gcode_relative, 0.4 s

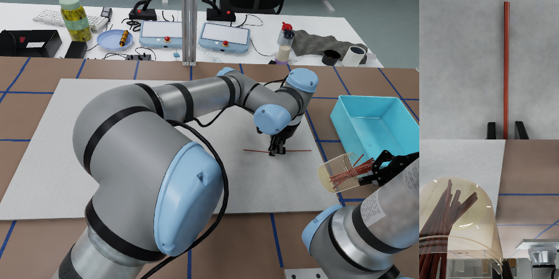R 291 -451 169, -1 86 -50, -100 -1 0, 4. L 491 -291 22, 0 0 -100, 99 -12 0, 18. Camera 4 2 711, 61 -9 -79, -5 -100 7

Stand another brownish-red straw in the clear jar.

T1 G91 G1 X0.0 Y0.0 Z0.0 A0.0 B0.0 C0.0 S0.0
T2 G91 G1 X-0.1 Y0.4 Z-1.1 A0.0 B0.0 C0.0 S0.0
